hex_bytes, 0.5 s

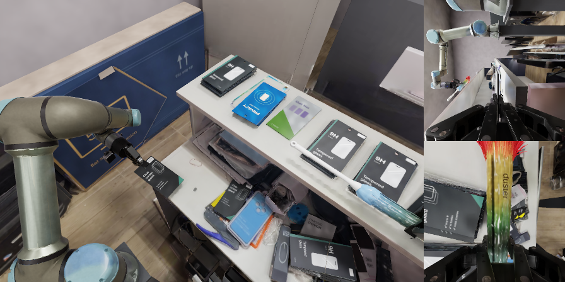R 437 524 157, 0 100 0, -69 0 -72, 36. L -284 868 510, 79 0 -61, 0 100 -1, 3. Camera 913, 0 81 59, 100 0 0

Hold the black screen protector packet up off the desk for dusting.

6EE86074B8077F7AA8FFE8236CA8B68038247FCFFA
